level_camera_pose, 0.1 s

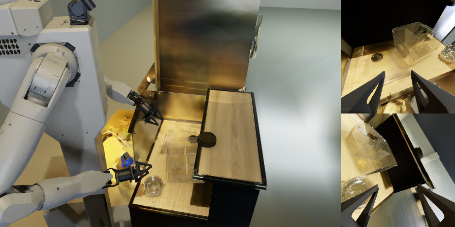R -110 938 890, 92 8 38, 26 -87 -43, 89. L -69 951 1303, 75 51 -43, -50 0 -87, 60. Camera 1135, 0 56 83, 100 0 0
R472735472592508538526413457089 L483738576575551457450500413060

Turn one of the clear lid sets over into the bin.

R468740472592508539531423444090 L483738576575551457450501413060
